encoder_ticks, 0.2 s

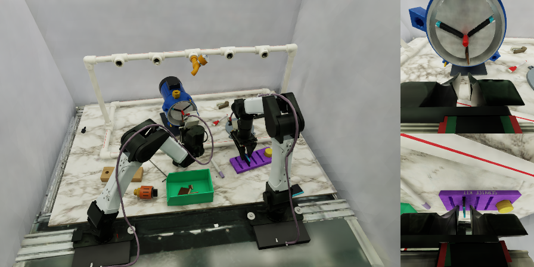R joints 8 106 68 -52 0 -6, 282 -266 45, -1 0 -100, 24 -97 0, 24. L joints -54 132 70 57 -66 -2, 429 -9 90, 98 21 -2, 21 -98 -5, 19. Camera -425 22 886, 71 -9 -70, -12 -99 0
2138,3255,2825,1451,2053,1984,24,1437,3555,2846,2699,1299,2028,19

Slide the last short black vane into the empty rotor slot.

2138,3255,2825,1451,2053,1984,24,1448,3560,2877,2696,1311,2021,18
